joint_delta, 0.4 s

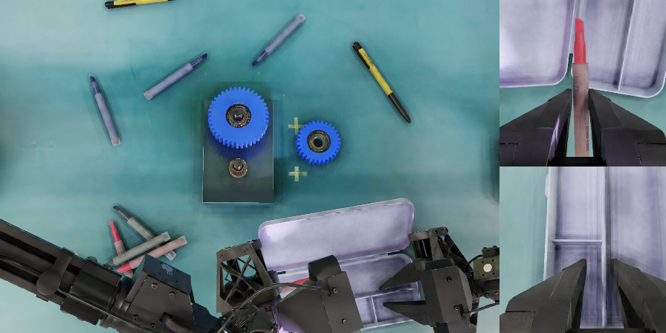R joints 49 4 63 62 -28 -29, -174 -204 16, -13 67 -73, 98 19 -1, 16. L joints -26 32 -15 22 65 -50, -170 -39 92, 23 -30 -93, -94 -30 -14, 10. Camera -160 5 804, 21 -2 -98, 0 -100 2

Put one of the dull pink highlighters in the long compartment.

R495504502499501505499 L529584356483533618490
